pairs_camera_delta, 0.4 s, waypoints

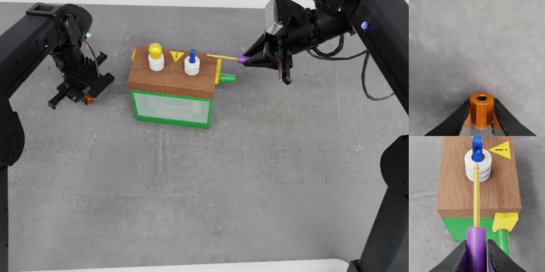R 86 -146 642, -74 24 62, 11 -88 47, 14. L -283 -92 811, -5 46 89, -56 72 -40, 15. Camera 704, 5 -46 -89

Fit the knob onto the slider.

R: position x=-6 y=+0 z=+3 rotation rx=+0.0 ry=+0.3 rz=+0.0 grip=-14 | L: position x=+5 y=-10 z=-18 rotation rx=+0.0 ry=-0.3 rz=-0.5 grip=-15
